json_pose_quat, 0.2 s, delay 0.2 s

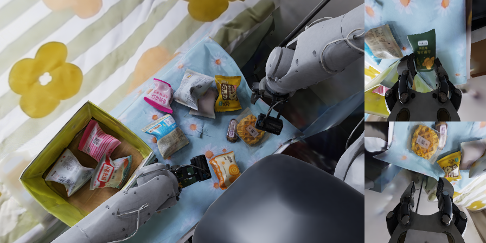R 253 -325 147, -4 7 -100, 86 51 0, 55. L 250 34 90, -5 -17 -98, -91 41 -3, 46. Camera 223 29 1179, 14 -12 -98, -66 -75 0
{"right": {"position": [0.253, -0.325, 0.147], "rotation": [0.032, -0.493, -0.869, -0.019], "gripper": 0.055}, "left": {"position": [0.250, 0.034, 0.090], "rotation": [0.068, 0.542, -0.836, 0.059], "gripper": 0.046}}

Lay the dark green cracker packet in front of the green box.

{"right": {"position": [0.236, -0.262, 0.134], "rotation": [0.037, -0.456, -0.889, -0.017], "gripper": 0.056}, "left": {"position": [0.226, 0.093, 0.070], "rotation": [0.069, 0.568, -0.818, 0.057], "gripper": 0.041}}
